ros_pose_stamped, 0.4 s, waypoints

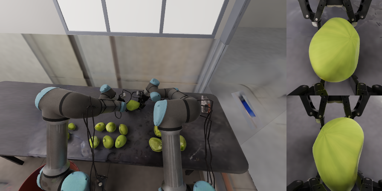R 671 70 16, -11 45 -89, 97 22 0, 64. L 639 177 13, 10 -46 -88, -97 -23 0, 50. Camera -102 -17 949, 70 4 -71, 6 -100 1
right_pose: {position: {x: 0.6712, y: 0.0696, z: 0.0156}, orientation: {x: -0.606, y: -0.759, z: -0.147, w: 0.187}}
right_gripper: {position: 0.0638}
left_pose: {position: {x: 0.6386, y: 0.1773, z: 0.0134}, orientation: {x: 0.760, y: -0.603, z: 0.188, w: 0.152}}
left_gripper: {position: 0.0505}

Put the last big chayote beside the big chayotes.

right_pose: {position: {x: 0.6711, y: 0.0713, z: 0.0409}, orientation: {x: -0.606, y: -0.759, z: -0.147, w: 0.187}}
left_pose: {position: {x: 0.6407, y: 0.1747, z: 0.0401}, orientation: {x: 0.759, y: -0.603, z: 0.190, w: 0.152}}
left_gripper: {position: 0.0502}
